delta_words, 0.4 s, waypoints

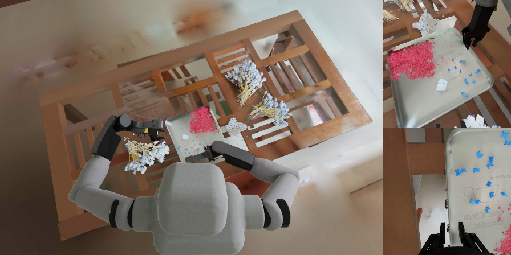R 81 1237 264, -9 99 14, -31 -16 94, 21. L -168 1144 354, 61 79 3, -2 6 -100, 32. Camera 1274, -1 95 32, 100 1 0

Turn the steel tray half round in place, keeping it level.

R down 5 away 2 tipaway 1 ccw 4 tipright 2 close 1 L right 2 down 1 near 2 cw 3 tipleft 1 close 1
